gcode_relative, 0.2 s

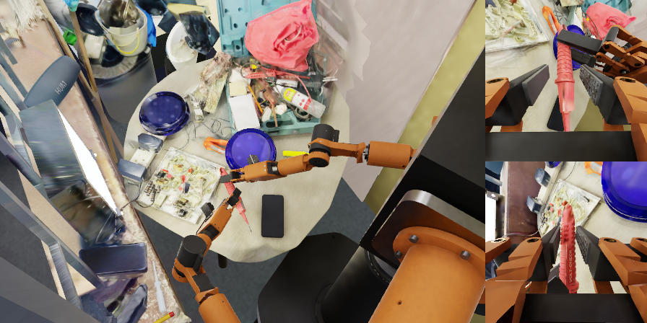R 485 -28 105, 68 25 -69, -40 -66 -64, 24. L 440 16 111, 24 -83 -51, -34 -56 76, 47. Camera 97 430 1202, 31 -42 -86, -81 -59 0

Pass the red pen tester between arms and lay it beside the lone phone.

T1 G91 G1 X0.0 Y0.0 Z0.0 A0.0 B0.0 C0.0 S10.1
T2 G91 G1 X0.5 Y-2.1 Z-1.2 A0.0 B0.0 C0.0 S49.4
